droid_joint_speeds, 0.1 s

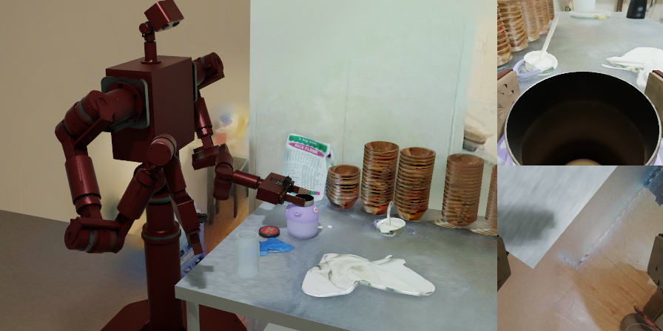R joints 131 -56 -89 -115 46 136 -18, 341 -422 147, 26 1 -97, 59 -79 15, 74. L joints 62 110 -19 -58 61 70 -90, 524 25 132, 98 1 -18, 1 -100 0, 67. Camera 955 -1677 881, -32 88 -34, 94 34 0

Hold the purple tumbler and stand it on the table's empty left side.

[0.00, 0.00, 0.00, 0.00, 0.00, 0.00, 0.00, 0.00, -0.10, 0.13, -0.23, -0.60, -0.20, 0.23, 0.79, 0.65]
